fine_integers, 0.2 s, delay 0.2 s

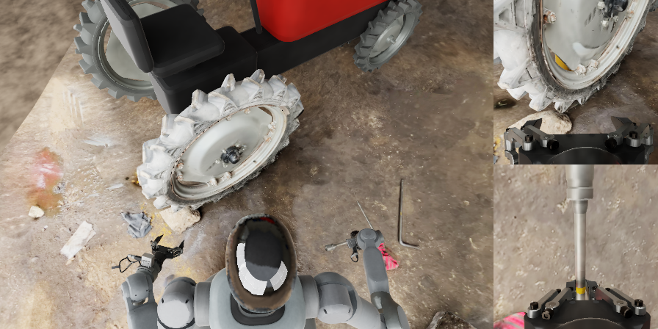R 343 -552 101, 27 -13 -96, 94 25 23, 13. L 291 335 380, 77 -22 -60, -25 -97 3, 97. Camera -99 35 1645, 51 -2 -86, -2 -100 1
34276,-55209,10122,17548,22419,972,1287,29134,33460,37997,26748,-3265,13281,9660

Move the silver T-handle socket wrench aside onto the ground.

36297,-60479,9020,16662,22902,1035,0,29134,33460,37997,26748,-3266,13281,9660
